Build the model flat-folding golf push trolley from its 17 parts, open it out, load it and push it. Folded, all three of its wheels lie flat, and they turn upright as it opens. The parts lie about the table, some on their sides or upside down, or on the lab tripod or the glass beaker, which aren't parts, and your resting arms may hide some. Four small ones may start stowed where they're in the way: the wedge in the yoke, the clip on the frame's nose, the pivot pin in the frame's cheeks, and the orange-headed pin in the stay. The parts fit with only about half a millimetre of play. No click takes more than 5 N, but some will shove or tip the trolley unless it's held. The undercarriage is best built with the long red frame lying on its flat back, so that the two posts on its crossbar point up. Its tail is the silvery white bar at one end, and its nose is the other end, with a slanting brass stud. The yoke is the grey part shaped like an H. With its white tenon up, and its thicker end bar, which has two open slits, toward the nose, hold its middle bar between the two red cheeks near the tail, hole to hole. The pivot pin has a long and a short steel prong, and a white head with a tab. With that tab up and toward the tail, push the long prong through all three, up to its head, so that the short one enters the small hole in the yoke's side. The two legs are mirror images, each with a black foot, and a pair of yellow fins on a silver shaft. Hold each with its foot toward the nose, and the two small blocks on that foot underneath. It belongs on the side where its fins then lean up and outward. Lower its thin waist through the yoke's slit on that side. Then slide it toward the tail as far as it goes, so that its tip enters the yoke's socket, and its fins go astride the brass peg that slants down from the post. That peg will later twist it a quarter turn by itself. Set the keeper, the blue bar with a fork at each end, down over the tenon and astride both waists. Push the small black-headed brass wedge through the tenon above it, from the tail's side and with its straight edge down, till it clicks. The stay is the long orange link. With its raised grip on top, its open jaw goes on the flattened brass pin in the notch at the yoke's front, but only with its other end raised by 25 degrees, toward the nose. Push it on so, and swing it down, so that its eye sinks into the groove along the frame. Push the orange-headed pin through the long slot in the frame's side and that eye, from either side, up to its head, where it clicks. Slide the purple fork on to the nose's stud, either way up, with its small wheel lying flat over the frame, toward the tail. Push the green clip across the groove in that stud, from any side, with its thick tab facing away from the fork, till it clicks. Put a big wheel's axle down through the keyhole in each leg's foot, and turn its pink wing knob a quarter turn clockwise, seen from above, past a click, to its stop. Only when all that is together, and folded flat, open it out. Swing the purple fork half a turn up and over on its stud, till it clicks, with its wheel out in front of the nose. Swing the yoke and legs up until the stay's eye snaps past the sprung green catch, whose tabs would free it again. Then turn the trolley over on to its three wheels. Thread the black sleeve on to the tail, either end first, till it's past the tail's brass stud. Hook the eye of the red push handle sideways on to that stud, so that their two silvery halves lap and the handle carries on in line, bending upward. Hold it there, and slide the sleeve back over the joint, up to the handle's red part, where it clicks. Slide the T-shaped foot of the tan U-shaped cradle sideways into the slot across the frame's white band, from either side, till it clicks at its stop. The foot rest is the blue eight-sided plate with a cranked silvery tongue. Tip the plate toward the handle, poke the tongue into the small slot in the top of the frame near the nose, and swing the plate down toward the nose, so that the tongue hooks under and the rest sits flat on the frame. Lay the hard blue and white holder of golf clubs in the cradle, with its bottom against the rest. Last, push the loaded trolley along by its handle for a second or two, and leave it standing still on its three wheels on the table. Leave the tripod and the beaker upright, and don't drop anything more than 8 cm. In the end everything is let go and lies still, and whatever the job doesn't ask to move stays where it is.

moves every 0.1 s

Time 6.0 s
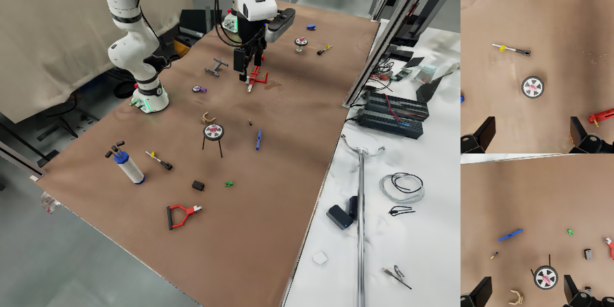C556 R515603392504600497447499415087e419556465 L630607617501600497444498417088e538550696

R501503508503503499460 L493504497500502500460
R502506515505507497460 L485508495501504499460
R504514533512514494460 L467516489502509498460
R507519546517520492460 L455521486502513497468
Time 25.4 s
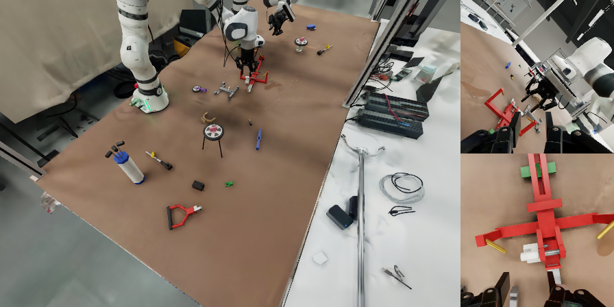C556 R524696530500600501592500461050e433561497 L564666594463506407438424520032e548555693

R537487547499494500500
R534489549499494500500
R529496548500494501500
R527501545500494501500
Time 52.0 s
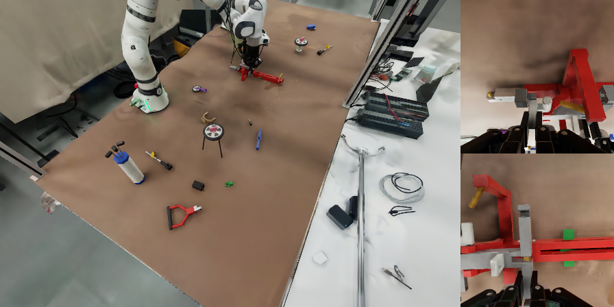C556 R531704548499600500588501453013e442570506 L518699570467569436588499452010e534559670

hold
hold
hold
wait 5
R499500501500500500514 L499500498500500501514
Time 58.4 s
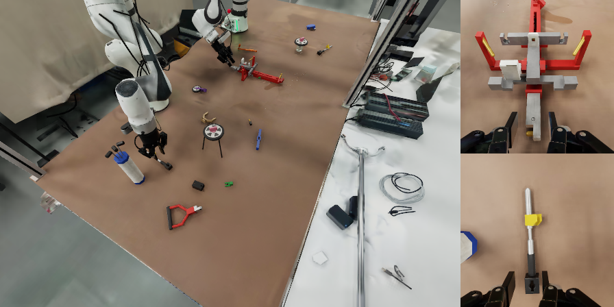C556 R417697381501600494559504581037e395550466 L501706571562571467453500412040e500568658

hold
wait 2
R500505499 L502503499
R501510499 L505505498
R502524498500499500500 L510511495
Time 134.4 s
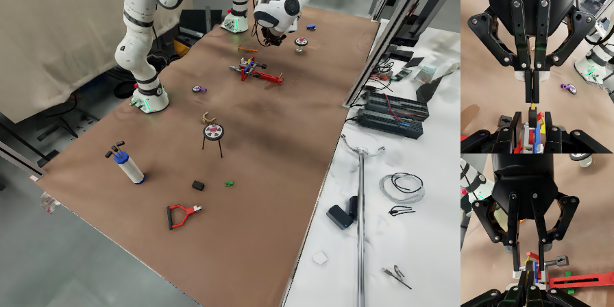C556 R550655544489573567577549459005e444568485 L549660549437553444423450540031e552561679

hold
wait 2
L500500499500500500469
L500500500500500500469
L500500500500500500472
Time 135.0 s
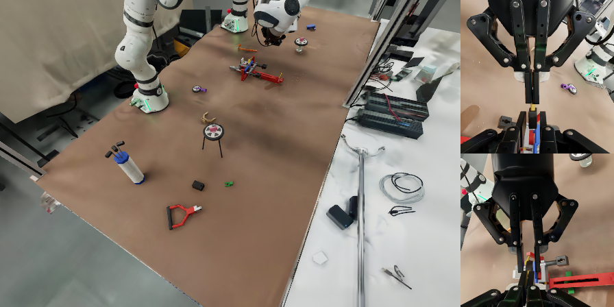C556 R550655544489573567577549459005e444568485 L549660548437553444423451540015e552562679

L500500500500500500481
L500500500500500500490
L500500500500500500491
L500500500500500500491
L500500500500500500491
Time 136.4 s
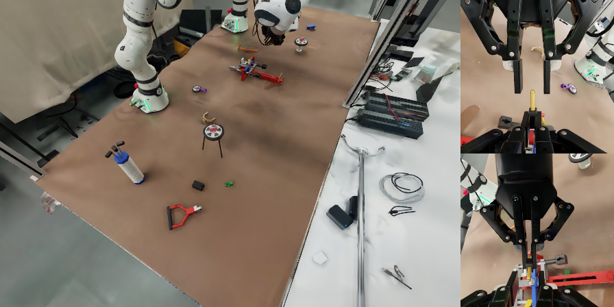C556 R550651541490573567576549458033e441566485 L549660548437553444423451540009e552562679

R487488484493509501511
R471510503486518499500 L499506506
R463531521482526498500 L498513512
R458545531481529495500 L487521515514492500491
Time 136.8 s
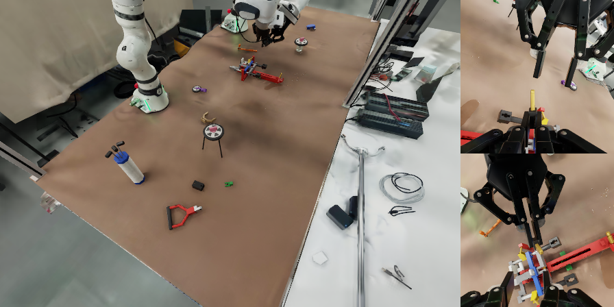C556 R538657544508585551559537429039e425556490 L548664552437555445423448537009e551561679

R462541527483530494500 L477522513528484499491
R470535519485528494500 L468520510533481495491
R481523513491517496500 L481511506520487497491
R487517509493513497500 L489515509518487497491
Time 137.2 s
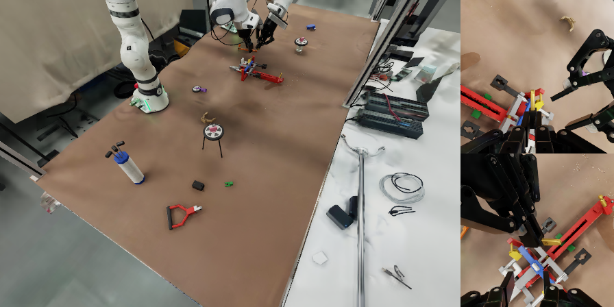C556 R526670553527592530534520408039e415552496 L538671555451575456417444497009e540557678

R488514507495514497500 L494511507515489499491
R485516511493514495500 L481512505517487495491
R486514512495512494500 L485509504513487496491
R492511505496510495500 L496507505507494496491
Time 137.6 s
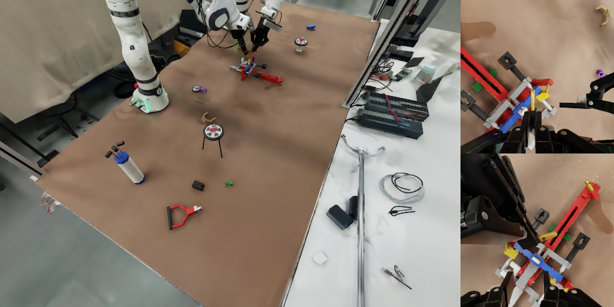C556 R521676556537592517518511402039e415552498 L532676557461585465417451473009e535556676

R489513510497510496500 L493507505510490498491
R486515513497511496500 L491509507513487497491
R491512508496510495500 L489505503508494496491
R489514509496512495500 L491506503509490496491
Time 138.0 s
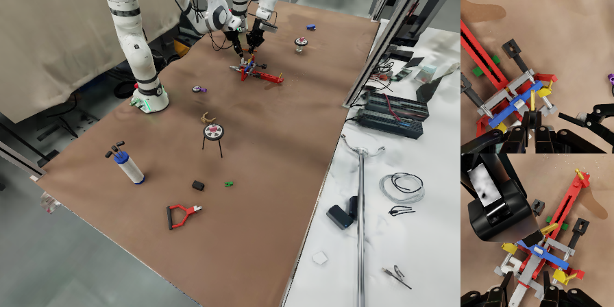C556 R515682560543590506503506400039e416553501 L528679558468591472421459455009e532556675

R486517513496514492500 L494510507511486496491
R481521517494516491500 L481513506514484493491
R485518514495516490500 L484510504512485494491
R480525519495519488500 L489514506513483491491
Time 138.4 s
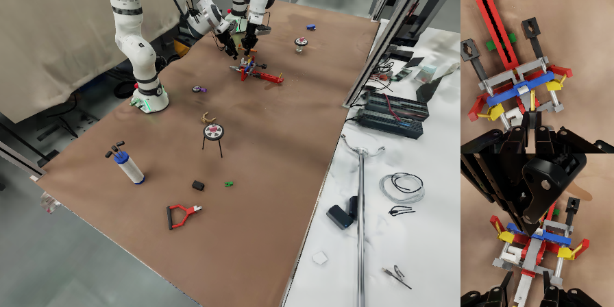C556 R507690565553584489480499402039e417556509 L522684561481597484431475432009e527557672

R487518514498513490500 L491511503510484492491
R479526520496516488500 L484515505512482490491
R489514510498513492500 L489511504510484493491
R492522511496509492500 L496521500508488492491
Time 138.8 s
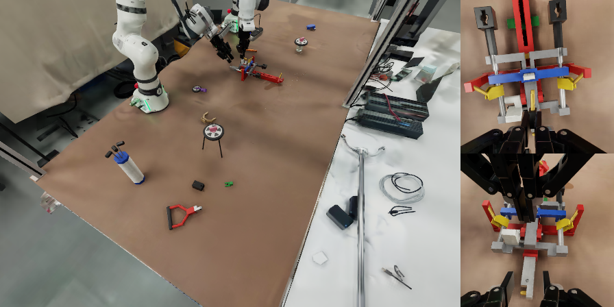C556 R500699571561575473461498408039e419561521 L516690563495600496448494415009e522560666

R501525505499510492500 L501531499506488494491
R503522501499507495500 L502526500504493496491
R501511506 L500509497
R503496501 L504495500
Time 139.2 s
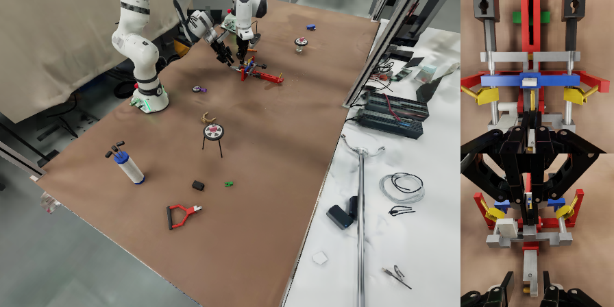C556 R501705571563571468454500411039e421566527 L516698562500600500455500411009e521564660

R501498498 L503498503
R497503501 L500501502
R499501502
hold
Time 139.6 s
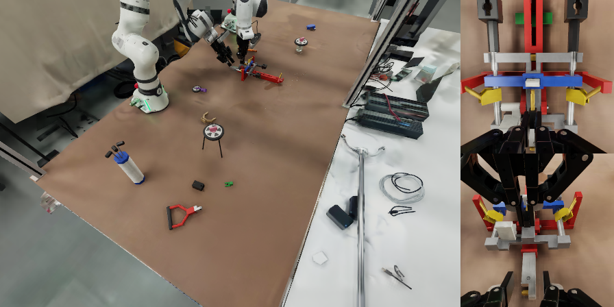C556 R501705571563571468454500411039e421566527 L516698563500600500455500411009e521564661

hold
R503505500
R506509498
R513515495
R517517493
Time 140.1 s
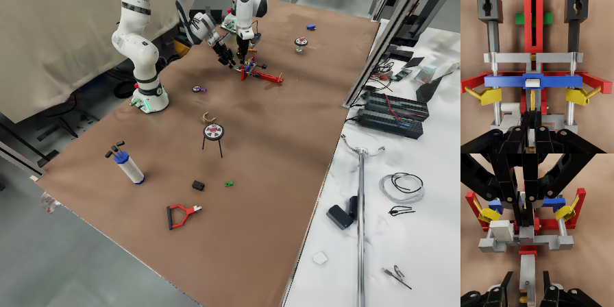C556 R504709569562571467454500411039e424568528 L516698563500600500455500411009e521564661

R512512496
R505506500
R501499502
hold
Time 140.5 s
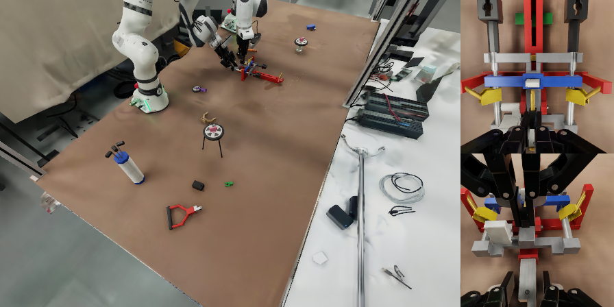C556 R506711568562571468454500411039e426570529 L516698562500600500455500411009e521564661

hold
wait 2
R500500500500500499460
R500500500500500499460
R499500500500500500464
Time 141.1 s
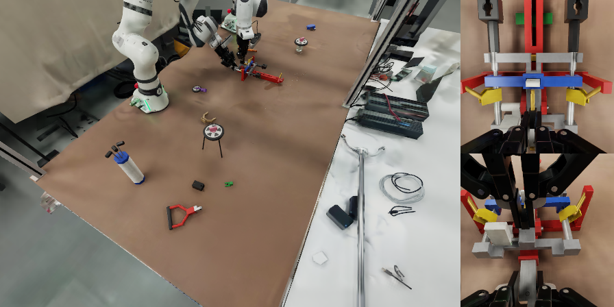C556 R506711568563571468454500411023e426570529 L516698563500600500455500411009e521564661

R499500500500500500474
R500500500500500500479
R500500500500500500479
R500500500500500500479
hold
L500500500500501499491
hold
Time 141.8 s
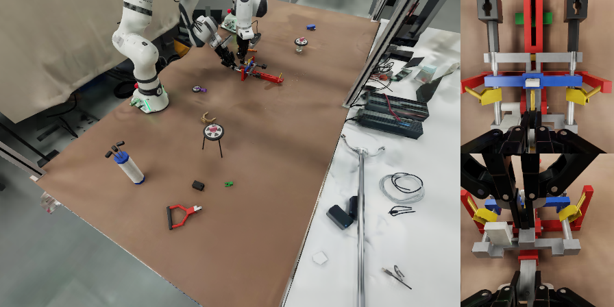C556 R506711568563571468454500411021e426570529 L516698563500600500454500411009e521564661

L502500499
L505500498
L505500498
L503500497
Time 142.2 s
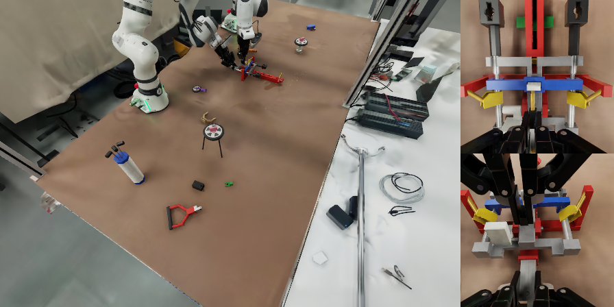C556 R506711568563571468454500411021e426570529 L518698562500600500455500411009e521564661

L502500498
L503501499
L502501498
L501501497
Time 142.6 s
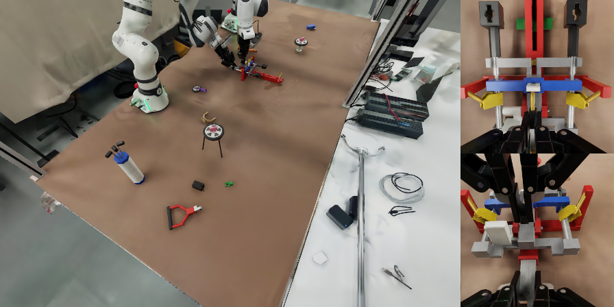C556 R506711568563571468454500411021e426570529 L518698562500600500454500411009e522564661

L502501497
L502502499
L504502498
L507502497
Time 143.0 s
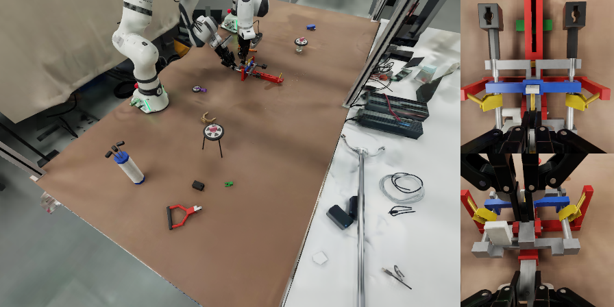C556 R506711568563571468454500411021e426570529 L519698561500600500454500411009e522564660

L509502495
L508501495
L503501497
L504501497
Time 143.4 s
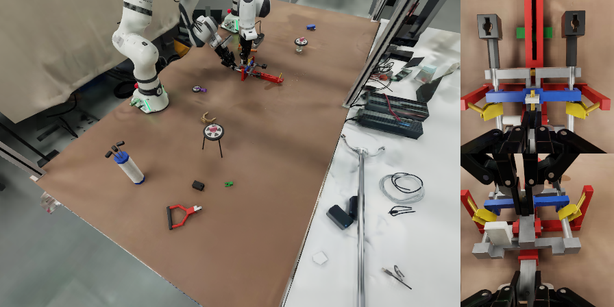C556 R506711568563571468454500411021e426570529 L521698560500600500454500411009e523565659

L506501496
L506501496
L503501498
hold
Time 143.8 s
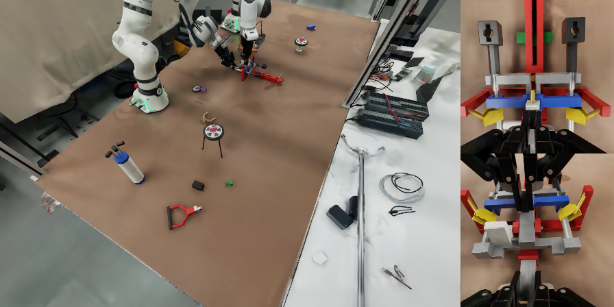C556 R506711568563571468454500411021e426570529 L523698560500600500455500411009e523566659

hold
hold
R499500500500500500514 L500500499500501499514
R499500500500500500510 L500500499500501499511
R500500500500500500510 L500500499500500499511
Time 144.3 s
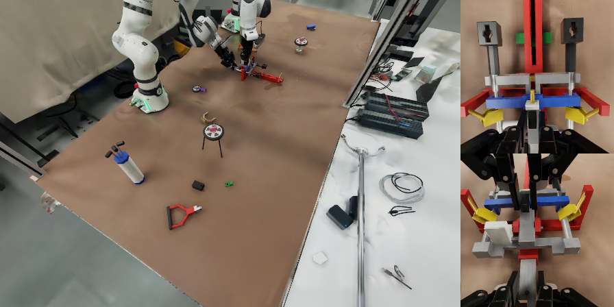C556 R506711568563571468454500411029e426570529 L523698559501600500454501411019e523566659

hold
hold
hold
hold
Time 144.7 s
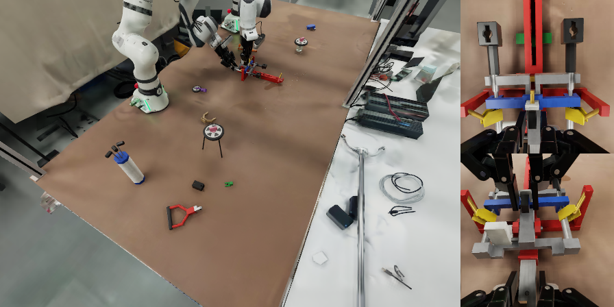C556 R506711568563571468454500411031e425570529 L523698559501600500454501411020e523565659

R494494503 L500492500500500500512
R488487506 L500485500500500500512
R489472503495490506500 L501475515500498503510
R494463499490480511500 L500472530500496506500
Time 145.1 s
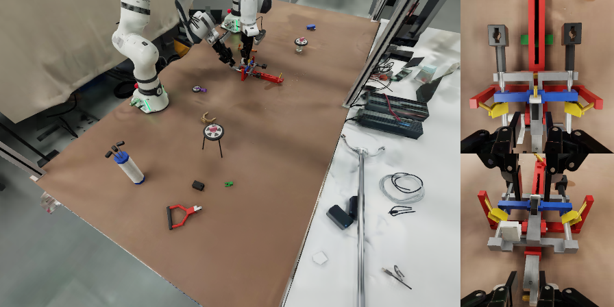C556 R503704571563572471465493407031e422566525 L523691562499600500456500410032e523562664

R509459490488471516500 L503483550500494509500
R514467487488470516500 L503495559500492510500
R511481490492479511500 L500503536499495507500
R511481491492478509500 L500502535499496506500
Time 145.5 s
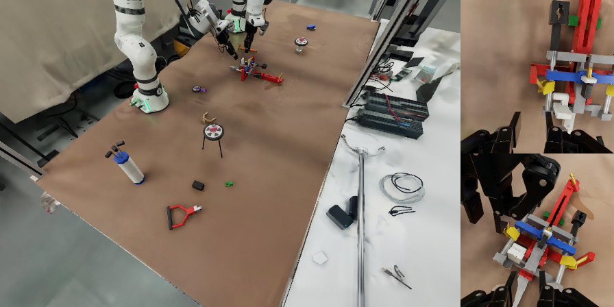C556 R508691567558580482504475403031e418557512 L525689581488599500465496407032e523553678

R505487495493482507500 L498500519500497504500
R511481491495482508500 L503502540500495507500
R508486493494483506500 L501499523500496505500
R510482493494480507500 L501502538500496507500
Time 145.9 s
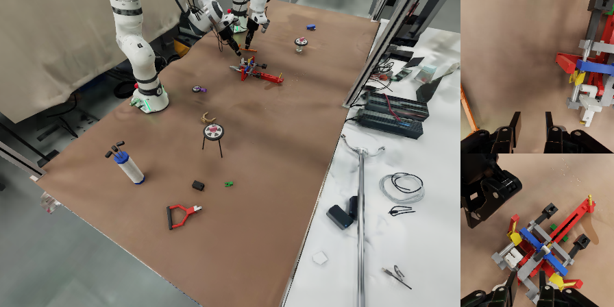C556 R512684564554584490533468411031e416554506 L525689593481598500471494404032e522551685

R508485493494481505500 L500500521500497504500
R510482492495480506500 L501503539500495507500
R509485492494481505500 L500500522500497504500
R510483493495480506500 L502503538500496506500
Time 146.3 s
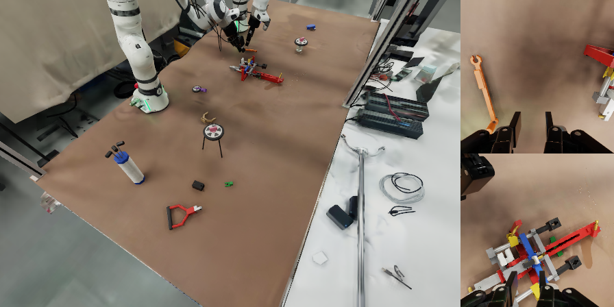C556 R517677561549587497560464428031e414552501 L526690605473596500477493403032e521548693

R509484493496480504500 L501501522500496504500
R510483492496480504500 L502503539500495507500
R509485492495480504500 L501500522500497504500
R509484494496480504500 L501506534501496506500
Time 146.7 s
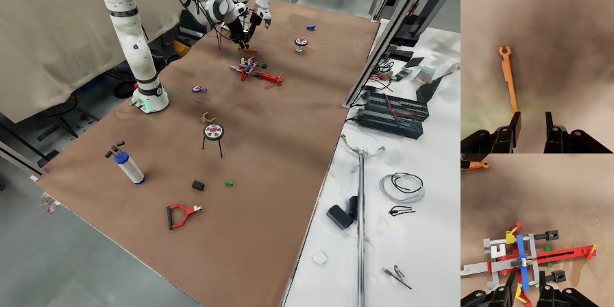C556 R521670558544590506580464452031e412551498 L527692618466594499484493402032e519547699

R510483494497480503500 L499504518501497504500
R511482492496479502500 L501508531501496506500
R509484494497479502500 L501503518500497503500
R510483493497478502500 L498509512
